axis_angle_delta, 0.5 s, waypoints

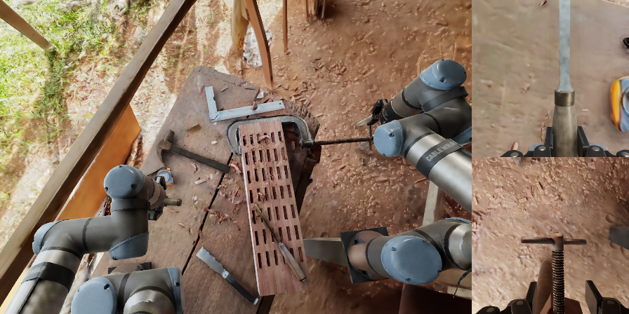R 398 -471 117, 0 0 -100, -100 5 0, 50. L 254 264 73, 0 0 -100, 98 -21 0, 25. Camera 113 40 897, 30 -4 -95, -13 -99 0

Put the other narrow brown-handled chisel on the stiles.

right position: 0.0 0.0 0.0; gripper: 5.0
left position: -6.6 -19.1 4.4; rotation: 0.00 0.01 -1.00 36.3; gripper: 0.0
